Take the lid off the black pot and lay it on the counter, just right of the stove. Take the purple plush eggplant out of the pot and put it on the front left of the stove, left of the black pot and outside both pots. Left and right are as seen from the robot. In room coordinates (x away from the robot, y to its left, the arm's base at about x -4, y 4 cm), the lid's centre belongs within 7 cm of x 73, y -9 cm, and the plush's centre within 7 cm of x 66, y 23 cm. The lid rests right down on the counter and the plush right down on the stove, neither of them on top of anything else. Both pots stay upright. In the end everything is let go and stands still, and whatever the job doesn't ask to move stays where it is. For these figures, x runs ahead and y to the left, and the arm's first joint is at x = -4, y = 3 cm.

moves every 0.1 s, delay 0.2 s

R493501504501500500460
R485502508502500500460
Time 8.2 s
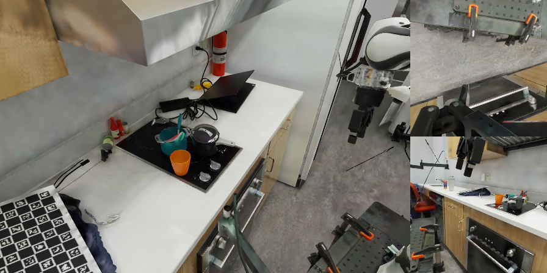C537 R613623410493595469430474433088e653527321

R472504514504499501460
R460506519505499501465
R459505519505500501475
R457505521505500501485
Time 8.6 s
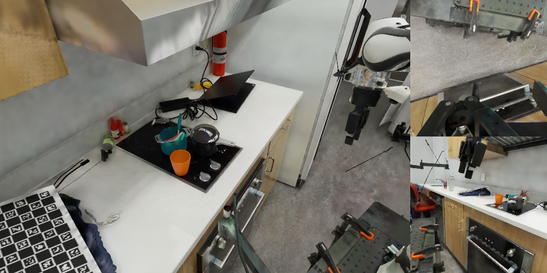C537 R608624412493596473432476431056e652526322

R456504523505500501495
R454504526506500501500
R465502520504501501500
R463503520504501501500
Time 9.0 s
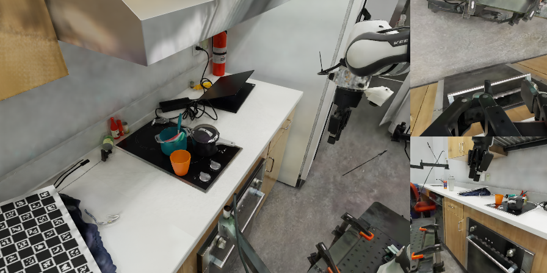C537 R596627418493597479433480428040e648525327

R461503522504501501500
R456503525505501501500
R464502520504501501500
R462503520504501501500
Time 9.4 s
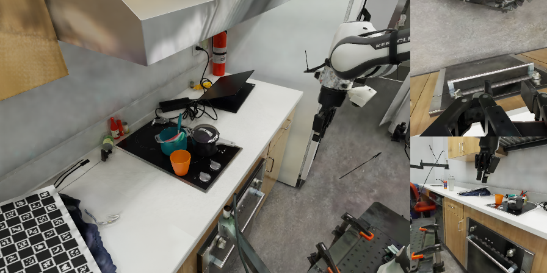C537 R586628423492598484434483427040e644524332

R460504522505501501500
R455504524505500501500
R464503519504500501500
R462504520504500501500
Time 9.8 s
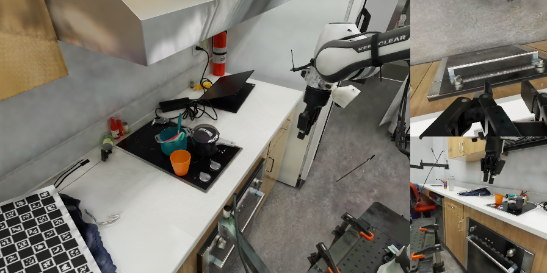C537 R576629428492599490435487425040e639524337

R460505522505501502500
R455505525506501502500
R463504519504501502500
R462505520504500501500
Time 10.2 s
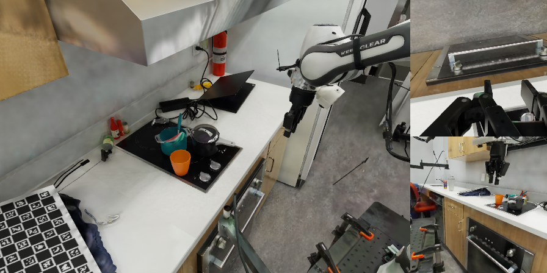C537 R565631433491599495436491424040e633525341

R460505522505500502500
R455506525507500502500
R463505519505500501500
R462506519506500501500
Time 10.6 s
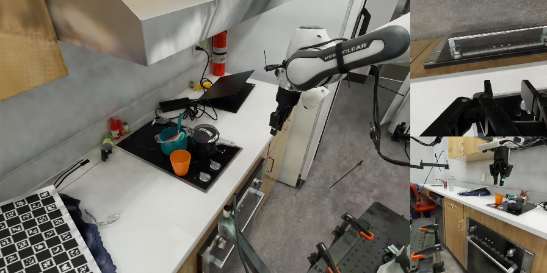C537 R554633439489599502438495422040e627526346

R461506522507500501500
R457506526508500501500
R466505521506500500500
R465507522505500499500
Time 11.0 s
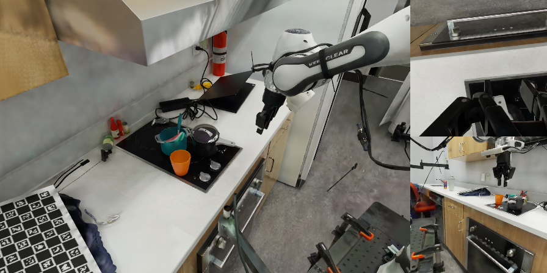C537 R544634443487599507438498421040e622527350

R462507524504500499500
R457508527504500500500
R465506523503501500500
R464508524504501500500
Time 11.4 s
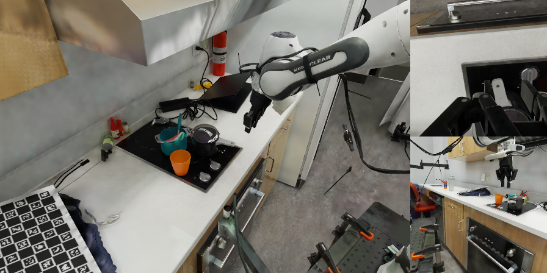C537 R534636447487598511439501421040e615530354

R461509525504501499500
R456509527504500499500
R464507522503500499500
R462509523504500500500
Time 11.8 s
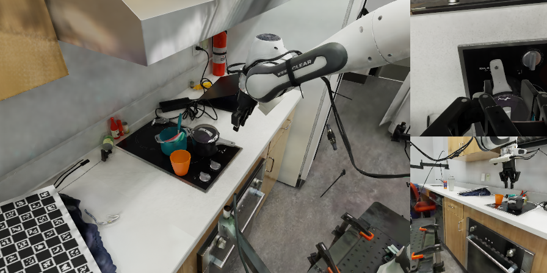C537 R523639453486598514439503420040e607534360

R461509525504500500500
R458509526505500500500
R465508522504501500500
R466508521504501500500
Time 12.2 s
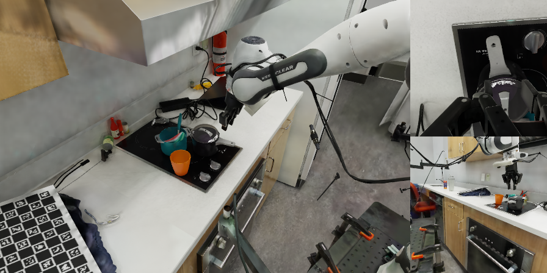C537 R513641458486597517440505420040e601539364

R470507520504501500500
R472506519504500500500
R475505517504500500500
R478505515503500499500
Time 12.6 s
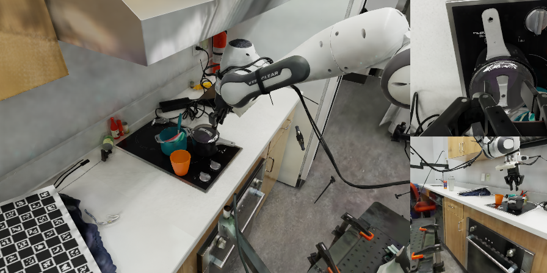C537 R505643462485597520440507420040e595544367

R483503513
R485503511
R488502510502501499500
R489502509
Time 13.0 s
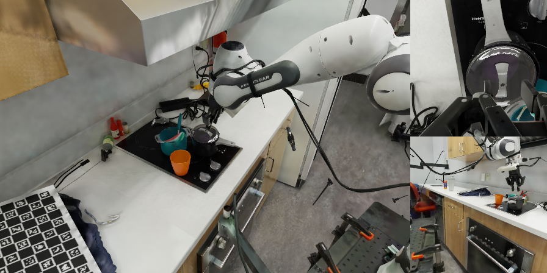C537 R501644464485596521441508420040e592547369

R489502508
R489502508
R491502506
R494502505
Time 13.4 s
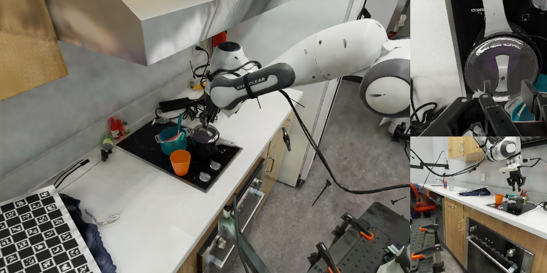C537 R498645466484596523441509420040e591549370

R497501503
R499501503
R499500502
hold
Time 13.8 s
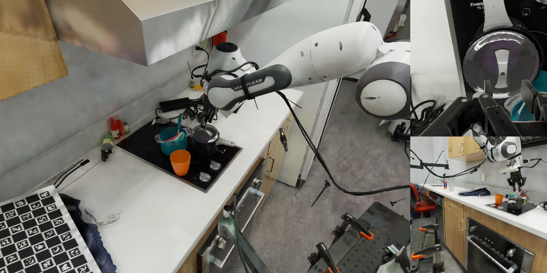C537 R497645466484596523441509420040e590551371

hold
hold
hold
hold
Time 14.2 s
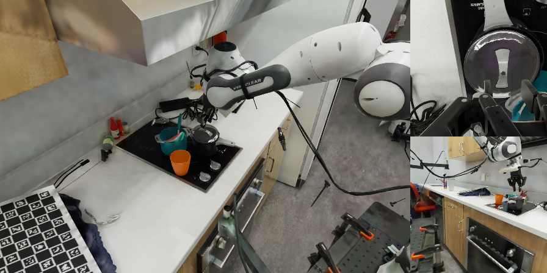C537 R496645467485596523440510420040e589551371

hold
hold
hold
hold
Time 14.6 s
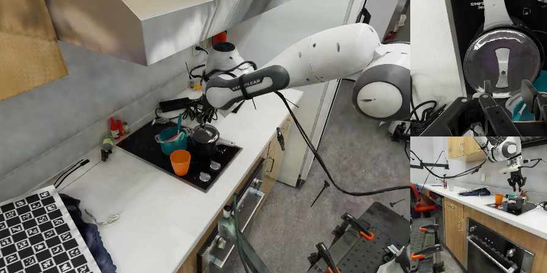C537 R496645467486596523440510420040e589552372

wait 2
R501502499499499499500
R501505499498499497500
R501509499496498493500
R499513500494497491500
R497516503495497492500
R495516505497497494500
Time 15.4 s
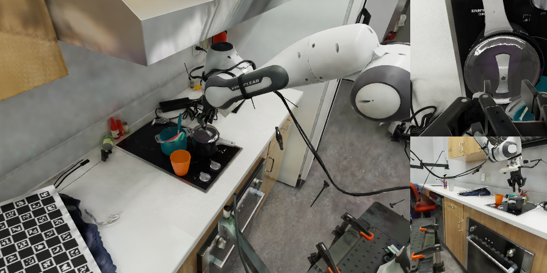C537 R498647465492598519441511420040e588554372

R495515506498496496500
R496513506499497498500
R496511505499497499500
R497510505500497500500
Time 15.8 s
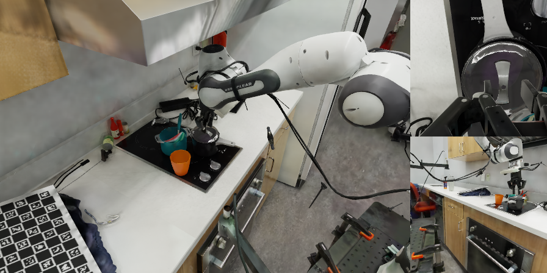C537 R497652466497599516442511419040e585558374

R498509504500497500500
R499506504
R499503504500497501500
R498501504500497501500
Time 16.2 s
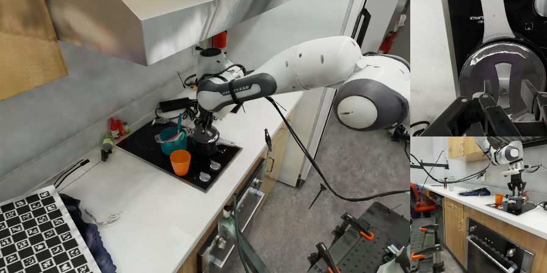C537 R497654466498599516442512419040e584560375

R498501504500497501500
R498501504500497501500
R499501503500497501500
R499501503
R499501502
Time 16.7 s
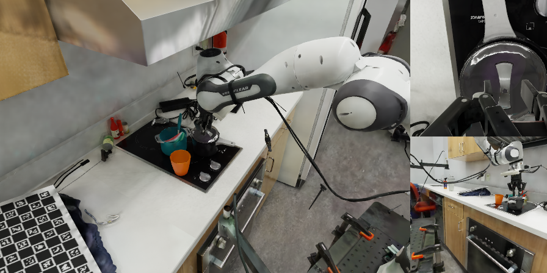C537 R497654467498599516444512418040e583560375

R498501502
R498501501
R498501500
R498500499
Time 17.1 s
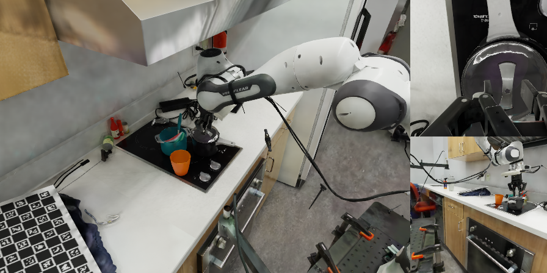C537 R497654468497599517445512418040e583561376

R498500498
R498500498
R499500498
hold
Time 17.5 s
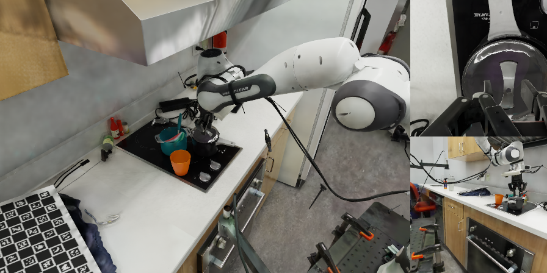C537 R497654467497599516444512418040e583561376

hold
hold
R500499499500500500460
R500499499500500500460
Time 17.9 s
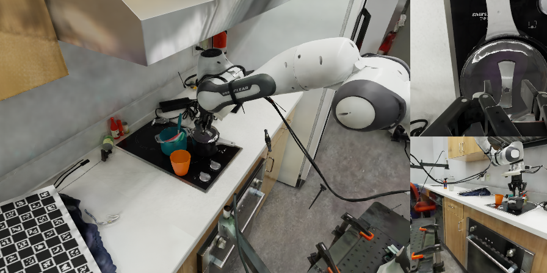C537 R497654467496599516444511418040e584561376

R500499499500500500463
R501499500500500500473
R501499500500500500483
R501499500500500500488
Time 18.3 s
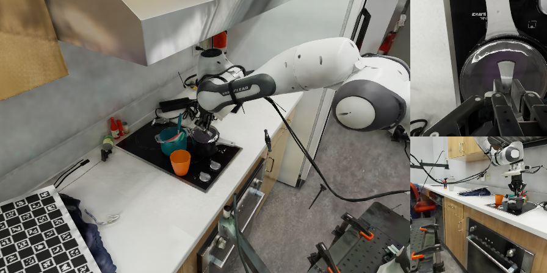C537 R496654467496599516444511418012e584561376

R501499500500500500488
R501499500500500500488
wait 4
R501492499
R501484498
R510476505498502499490
R520470511496503499490
R531478519494504498490
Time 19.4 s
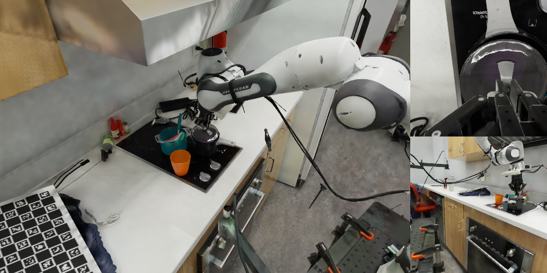C537 R496652468495599516444511418012e584560376

R539489524494505498490
R540500525493505498490
R539506525493505498490
R537508525494504498490
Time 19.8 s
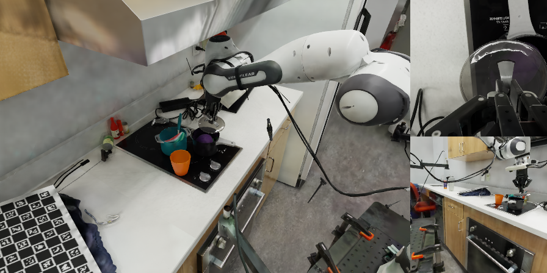C537 R506646475496599512440507420012e588559379

R534509526495504498490
R532511528495504498490
R532513529494504498490
R530514529495504498490
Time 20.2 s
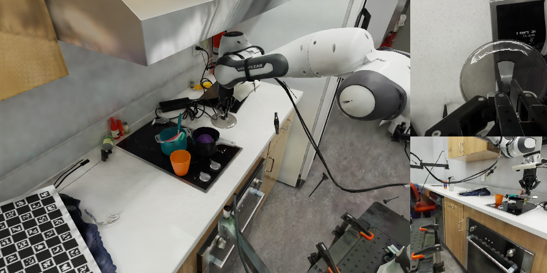C537 R519648483497600507437504422012e592561384

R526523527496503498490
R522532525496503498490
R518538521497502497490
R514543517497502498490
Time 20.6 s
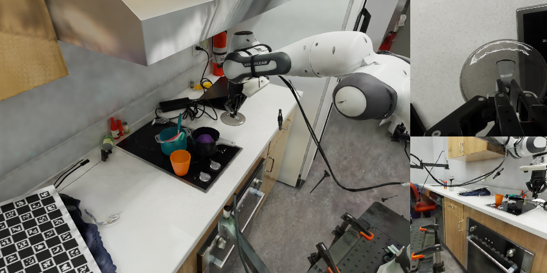C537 R529652491498600502434500425012e594566389

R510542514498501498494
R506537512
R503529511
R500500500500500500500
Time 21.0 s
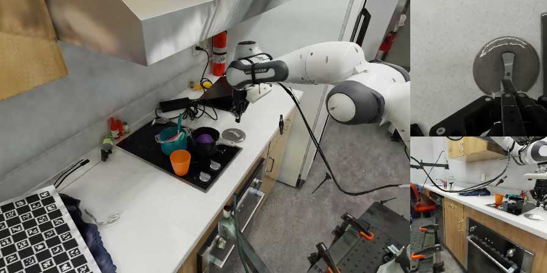C537 R534664495499600499433499426000e594572393

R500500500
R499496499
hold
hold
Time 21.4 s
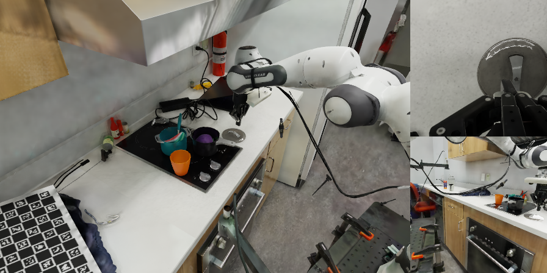C537 R534666496499600499433499425000e594574395

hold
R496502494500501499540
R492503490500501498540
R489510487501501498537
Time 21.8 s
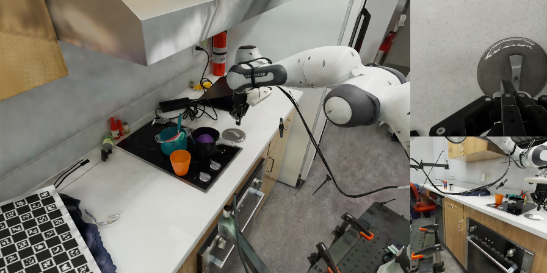C537 R534666496499600499433499425003e594574394

R488515486501501498527
R492515489501502498518
R496516493501503498509
R500515497501503498500
